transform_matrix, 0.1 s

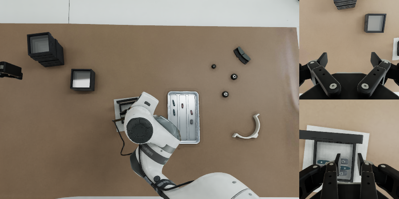R 515 41 50, 28 7 -96, 25 -97 0, 32. L 581 421 315, 3 -1 -100, 0 -100 1, 88. Camera 427 7 886, 15 -3 -99, 0 -100 3
right matrix: 0.928 0.249 0.279 0.515 0.238 -0.968 0.072 0.041 0.288 0.000 -0.958 0.050; gripper: 0.032
left matrix: 0.999 -0.001 0.033 0.581 0.000 -1.000 -0.012 0.421 0.033 0.012 -0.999 0.315; gripper: 0.088

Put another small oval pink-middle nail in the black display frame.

right matrix: 0.883 0.415 0.222 0.508 0.401 -0.910 0.106 0.011 0.246 -0.005 -0.969 0.062
